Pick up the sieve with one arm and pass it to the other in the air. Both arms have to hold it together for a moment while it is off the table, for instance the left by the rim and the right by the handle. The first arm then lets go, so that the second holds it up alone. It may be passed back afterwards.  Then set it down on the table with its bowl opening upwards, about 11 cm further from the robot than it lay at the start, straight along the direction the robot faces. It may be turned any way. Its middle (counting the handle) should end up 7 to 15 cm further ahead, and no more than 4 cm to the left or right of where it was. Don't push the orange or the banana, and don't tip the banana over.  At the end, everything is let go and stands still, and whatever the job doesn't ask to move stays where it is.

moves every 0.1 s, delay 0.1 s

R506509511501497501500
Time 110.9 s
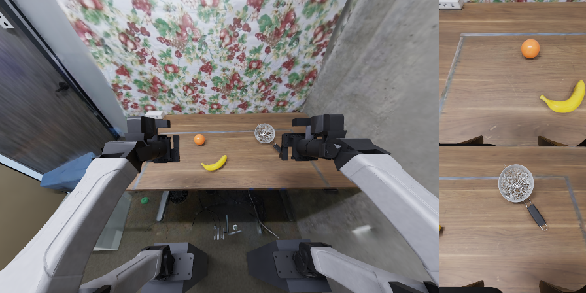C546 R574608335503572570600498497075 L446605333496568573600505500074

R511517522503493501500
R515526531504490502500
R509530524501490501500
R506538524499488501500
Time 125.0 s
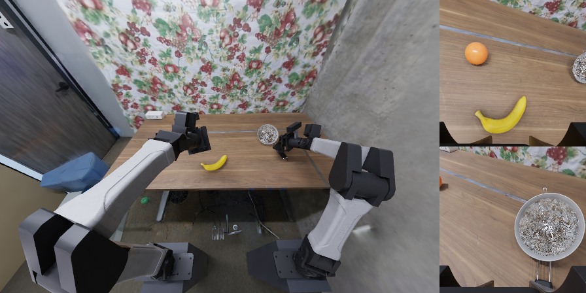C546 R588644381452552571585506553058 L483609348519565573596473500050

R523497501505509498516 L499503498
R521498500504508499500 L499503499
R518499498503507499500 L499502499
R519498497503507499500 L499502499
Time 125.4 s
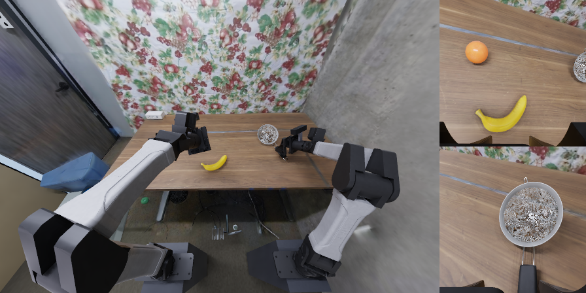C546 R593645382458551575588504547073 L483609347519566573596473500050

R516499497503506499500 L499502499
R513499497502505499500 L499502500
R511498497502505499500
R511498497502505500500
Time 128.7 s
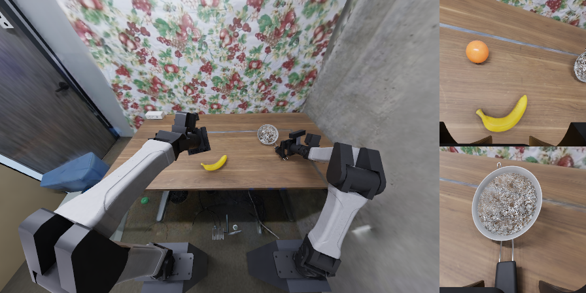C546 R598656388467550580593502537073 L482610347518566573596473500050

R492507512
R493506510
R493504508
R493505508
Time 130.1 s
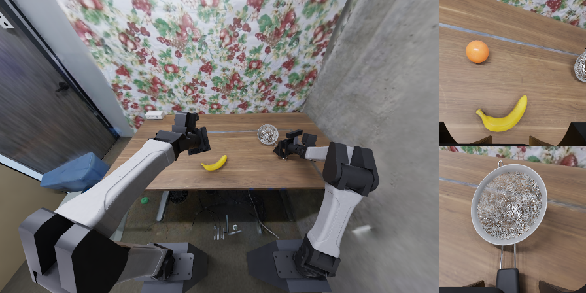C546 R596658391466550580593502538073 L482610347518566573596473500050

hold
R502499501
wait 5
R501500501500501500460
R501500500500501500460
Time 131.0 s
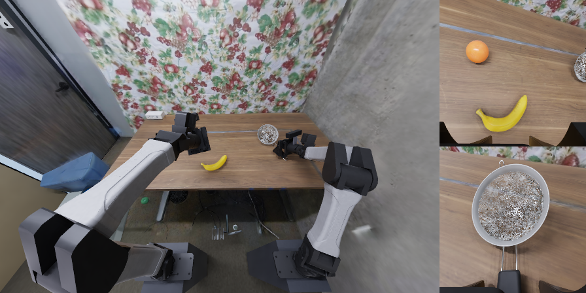C546 R596657391466550580593502538060 L482610347518566573596473500050

R501501500500501500460
R500501500500500500462
R500501500500500500473
R500501500500500500474
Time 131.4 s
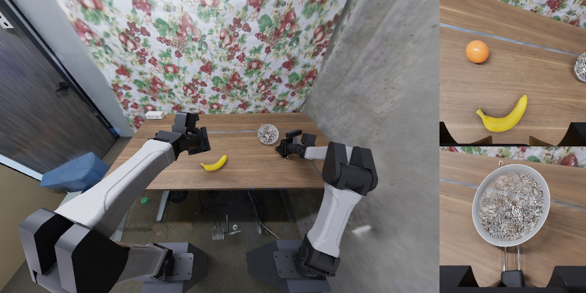C546 R596657391467550580593502537027 L482610347518566573596473500050

R500501500500500500474
R500501500500500500474
R499487494500499500490 L508503505500500496500
R498473489500497500490 L516505510500500493500
R498460485500496500490 L522507514500500490500
R488451478500495500490 L529505518501500487500
R477444476501493499490 L533500521503501484500
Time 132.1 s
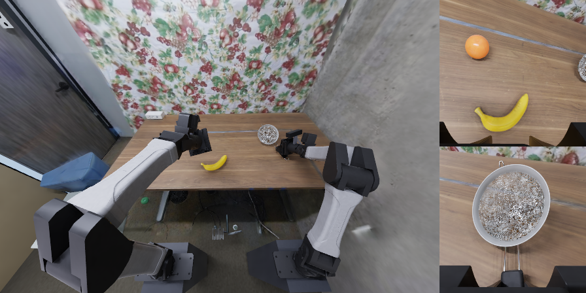C546 R595654389466551579593503537027 L484615349519569570595470504050

R470446474502493499490 L536496521504501483500
R462459470500493500490 L538494522505502483500
R454473467498493501490 L539492522505502483500
R452481465496494501490 L539491523505502482500
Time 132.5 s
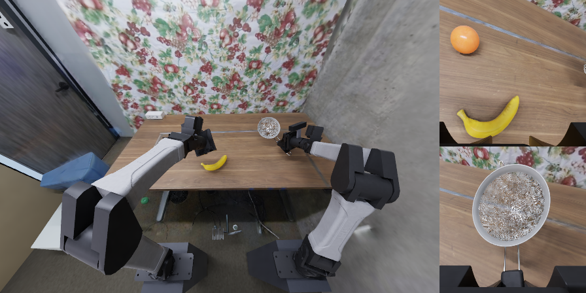C546 R588639385464547580591499542027 L491619354526568569591460506050

R455483466496496501490 L539490523506502482500
R459479467497498501490 L539487524506502482500
R461477469498498501490 L539485525507502482500
R461480468 L540484525507502481500
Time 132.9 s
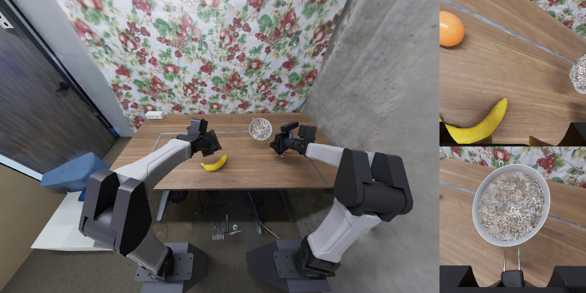C546 R574634378460548578589500546027 L499624358533566568586450507050

R460485468 L540482526507501481500
R462490468497499501490 L539479526508501482500
R473493474 L533475522508502485500
R479494478 L530474520509502486500
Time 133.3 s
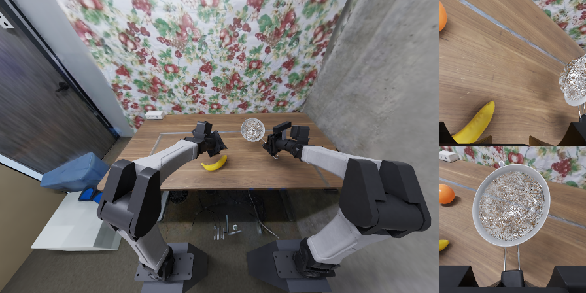C546 R561631372457549576587501549027 L506627363539563567580441509050

R484495479 L527473518508502487500
R483495480499500500490 L526475517508502487500
R483493482 L525477516507502488500
R486492485 L524478514507502490500
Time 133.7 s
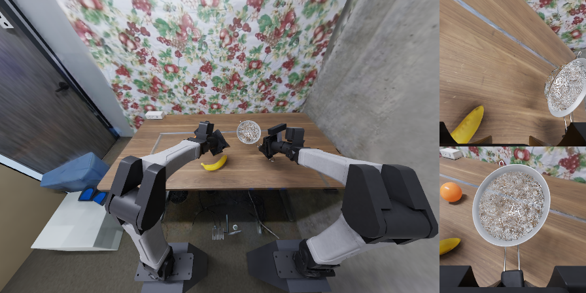C546 R556632369457551575587502549027 L510627366542559569576435509050

R490492485 L522477513507503491500
R491492486 L522476512507503491500
R491491487 L520476512507503491500
R491490488 L520477511507502491500
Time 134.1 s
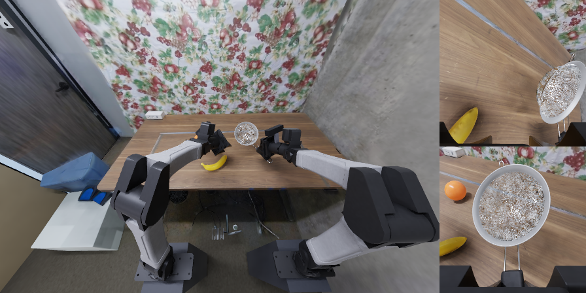C546 R553633366457552574587503549027 L512628367544558569574433509050

R491489489503499500490 L520478511507503492500
R494489491504499500490 L519477509507503493500
R496489492504500500490 L517477509507503493500
R498489492503500500490 L515477508507503494500
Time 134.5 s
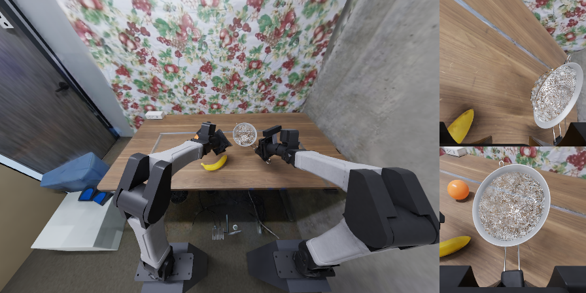C546 R551633365457552574587502549027 L513628368545557569572431509050

R498488493503500500490 L515476508507502494500
R498488493504499500490 L514477507506502494500
R498488493504499500490 L514478507506502495500
R498488493504499500490 L514478507506503495500
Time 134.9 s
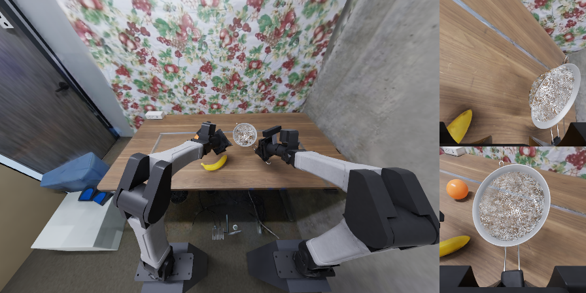C546 R551633365458553574587502548027 L513627368545556569572431509050

R498488493504499500490 L514478507506503495500
R498488493504499500490 L514478507506503495500
R498488493504499500490 L514479507506503495500
R498489495503499500490 L514479506506503495500
R498492498 L512482505505502496500
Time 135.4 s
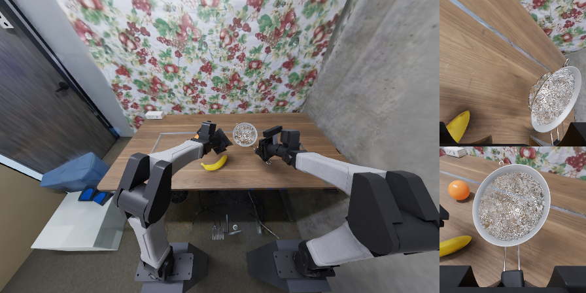C546 R551632364458551575587502549027 L514626369546555569571430508050

R499498499 L510485504504502496500
R499501499 L509486504504501496500
R499501499 L508485504504501496500
R499501499 L508485505504501497500
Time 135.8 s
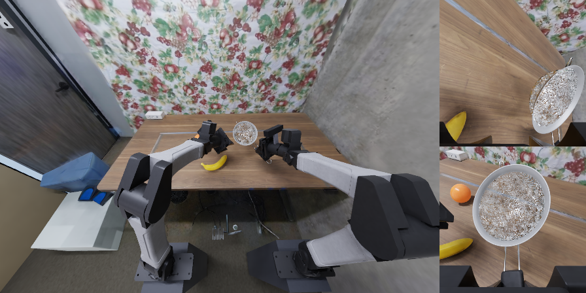C546 R551630364457550575587501549027 L515625369547554570571430507050

R500502499 L508486504504501497500
R500501499 L508486504504501497500
L508487504504502497500
L508486504504502497500
L508487504504501497500
L508487504504501497500
L508486504504501497500
L508487504504501497500
L508487504504501497500
L508486504504501497500
L515491513504501497500
L521496521504501498500
L524499525504500498500
L519498518504500499500
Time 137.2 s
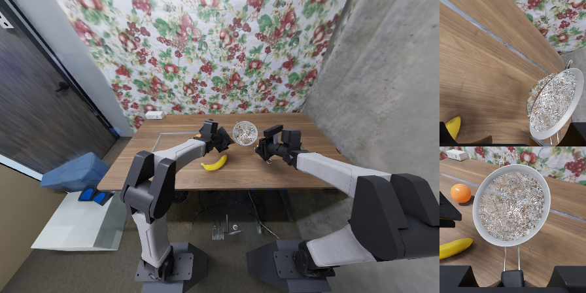C546 R551630364457550575587501549027 L519627373548554569570429506050

L514495515504498499500
L512491517504498499500
L512491519505497499500
R498501498 L511493517504497499500
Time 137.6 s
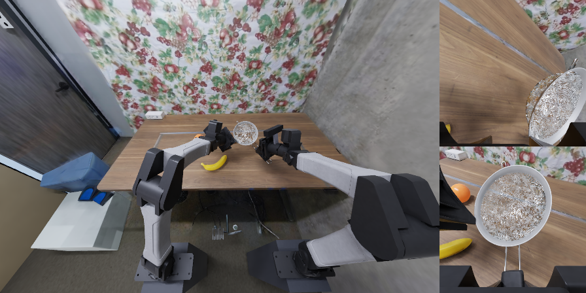C546 R551630364458550576588500548027 L523628376549553569570429504050

R499501498 L509497513503497499500
R499501499 L509497512502498499500
R499501499 L508495513503498499500
R499501499 L508495513503497499500
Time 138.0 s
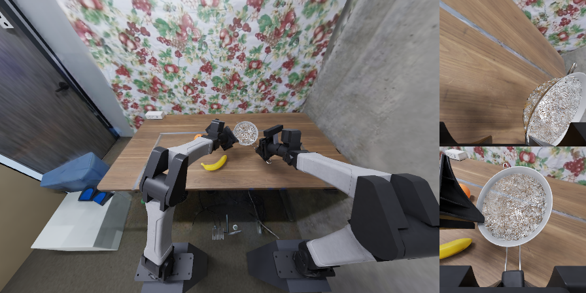C546 R551630364458550576587501548027 L524630378549553569570429505050

R499501499 L507496511502497500500
L506495508502498500500
L505493506
L503493504
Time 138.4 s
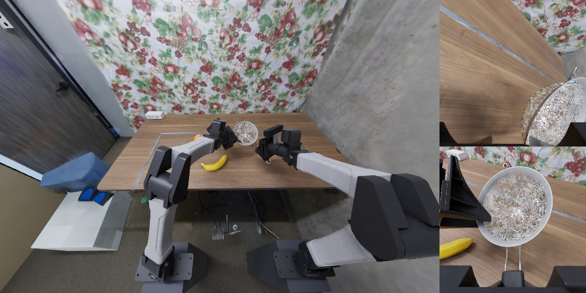C546 R551630364457550575587501549027 L526630380548553570570429505050

L503494504
L503494504
L503495503
L502498502
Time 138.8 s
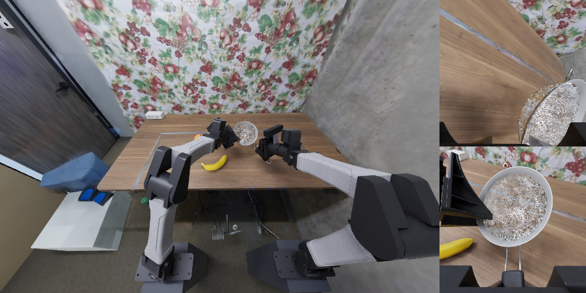C546 R551630364457550575587501549026 L526629381548552571570429504050

L502498502
L502499501
hold
hold
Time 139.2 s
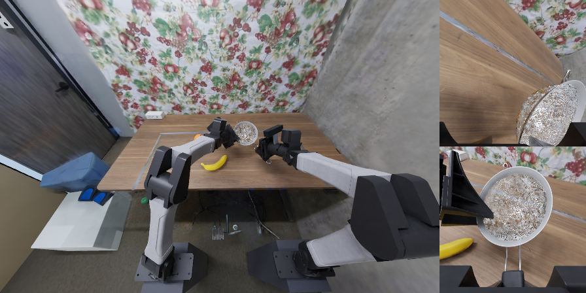C546 R551630364457550575587501549026 L526629381548551571570429504050

hold
L503500503
L505501505
L506501505
L505502503
L502503501499499500460
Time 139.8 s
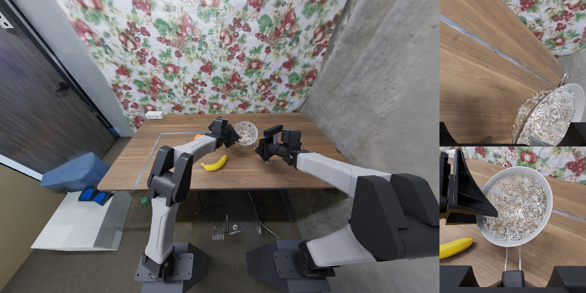C546 R551630364457550575587501549026 L528629383548551572570429504050

L500502500499499500460
L499502500499499500464
L499502500499500500485
L499501500499500500495
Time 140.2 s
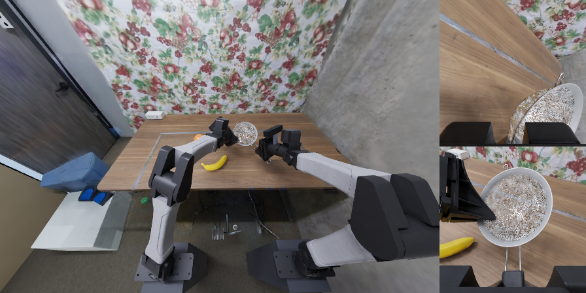C546 R550630364457550575587501550026 L529629383547551572570429504006

L499501500499500500495
L498501500499500500495
L498501500
L499501500
L499501500
L498501500
L498501500
L498501500
L498501500
L499501500
L499501500
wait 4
R500500500500500500540
R500500500501501500540
R500500500501500500540
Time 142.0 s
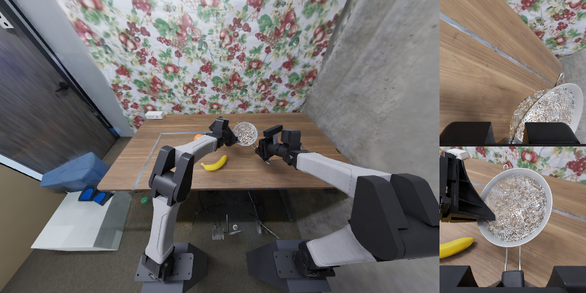C546 R550630364457550575587501549039 L528629383547552571570429505006

R500500500501500500525 L500498501
L501495502
L501494502
L501494502
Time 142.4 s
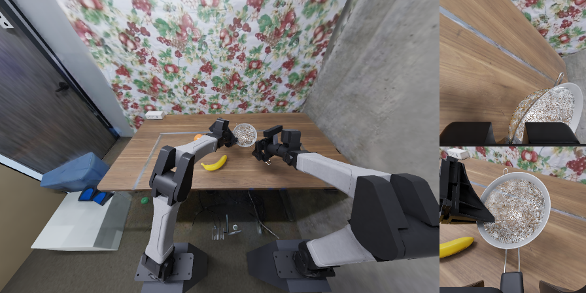C546 R550630363457551575587501549074 L528631382547553570571430506006

L501494502
L502494502
R500498501 L502494502
L501494502
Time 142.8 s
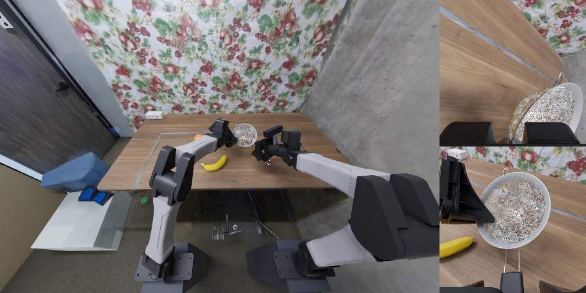C546 R550631363457550575587501549074 L528631382547553570571430506006

L501494502
L501494502
L501494502
L501494502
L501494502
L502494502
L501494502
L501495502
L501495501
L501495502
L501495502
R500502500 L501495502
R500505501 L501495502
R499507501 L501495501
R500507500 L501495501
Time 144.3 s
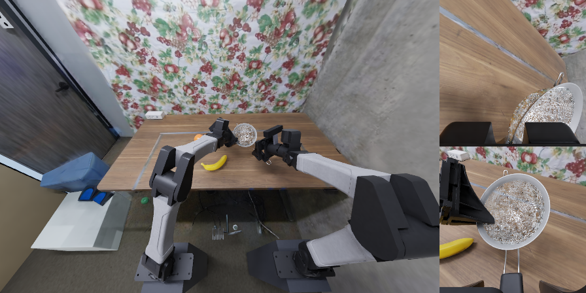C546 R550630364457549576587500549074 L528631382547553571571430506006

R500508499 L501495501
R500508499 L501496501
R500507499 L501496501
R500507499 L501496501
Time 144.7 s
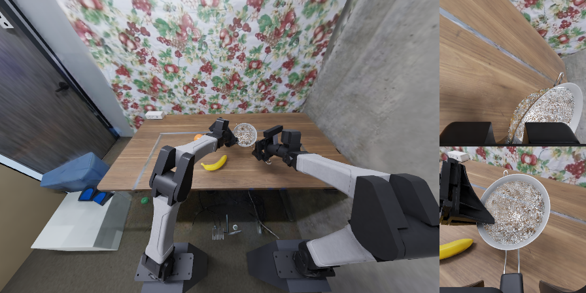C546 R550630364457549576587500549074 L528630382547553571571430506006

R500507499 L501496501
R500508499 L501496501
R500507499 L501496501
R500507499 L501497500
R500507499 L501497500
R500507499 L500497500
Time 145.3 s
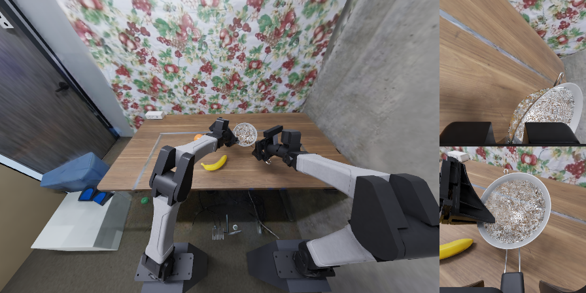C546 R550630364457549576587500549074 L528630383547552571571429505006

R500507499 L500498500
R500506500 L500498500
R500505500 L500498500
R500505500 L500498500
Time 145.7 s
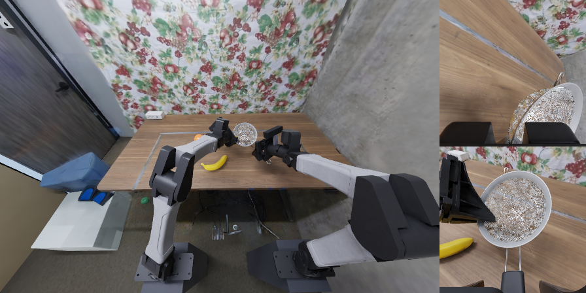C546 R550631364457549576587500549074 L528630383547552571571429505006

R500505500 L501498500
R500505500 L500498500
R499505500
R499504501 L500498500
R500504500 L501498500
R500505500 L500498500
R500504500
R500504500 L500498500
R500505500498500500460 L501498500
R500504500498500500460 L501498500
R499504500498500500460
R500504500498500500462
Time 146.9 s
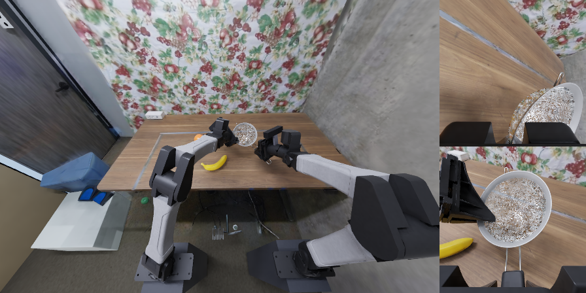C546 R551631364457549576587500549028 L528630383547552571571429505006

R499504500498500500473
R499504500498500500474
R500504500498500500474
R500504500498500500474
R500504500 L500499500500500500540
R500504500 L500499500500500500540
